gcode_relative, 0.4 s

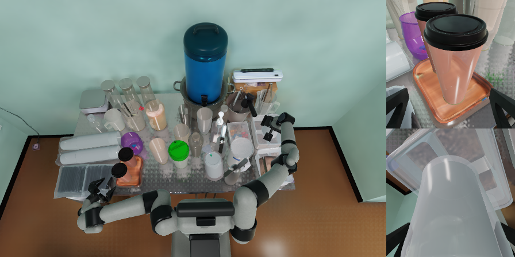R 543 -460 200, 31 -20 -93, 51 86 -1, 89. L 231 529 136, 79 -56 -26, -58 -82 0, 89. Camera -102 27 1353, 49 0 -87, -3 -100 -2

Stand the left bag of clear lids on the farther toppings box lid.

T1 G91 G1 X-2.9 Y0.7 Z0.2 A0.1 B0.0 C-0.1 S90.0
T2 G91 G1 X0.0 Y0.0 Z0.0 A0.0 B0.0 C0.0 S89.7
